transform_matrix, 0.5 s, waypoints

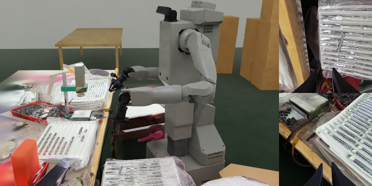R 473 -254 109, 78 31 -54, 40 -92 5, 13. L 594 376 79, 24 4 -97, -93 30 -22, 22. Camera 950 1770 840, -31 -89 -34, -94 33 0
right matrix: 0.482 0.395 0.782 0.473 0.255 -0.917 0.307 -0.254 0.838 0.052 -0.543 0.109; gripper: 0.013
left matrix: -0.283 -0.928 0.243 0.594 -0.953 0.302 0.041 0.376 -0.111 -0.220 -0.969 0.079; gripper: 0.022

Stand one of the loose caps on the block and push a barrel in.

right matrix: 0.450 0.774 0.445 0.517 0.564 -0.633 0.530 -0.271 0.692 0.013 -0.722 0.139; gripper: 0.015
left matrix: -0.307 -0.925 0.224 0.678 -0.937 0.335 0.101 0.263 -0.169 -0.179 -0.969 0.090
